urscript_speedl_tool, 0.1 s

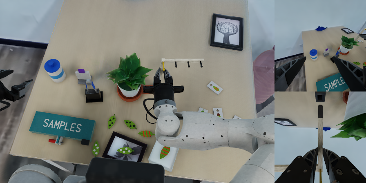R 95 794 476, 0 17 99, -100 -1 0, 12. L -393 703 389, 39 57 72, 89 -1 -46, 80. Camera 988, 0 90 43, 100 0 0

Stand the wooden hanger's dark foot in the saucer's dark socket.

speedl(in_tool([0.017, -0.003, 0.011, 0.00, 0.00, 0.00]), a=5) # right
rq_move(255) # right
speedl(in_tool([0.000, 0.000, 0.000, 0.00, 0.00, 0.00]), a=5) # left
rq_move(0) # left
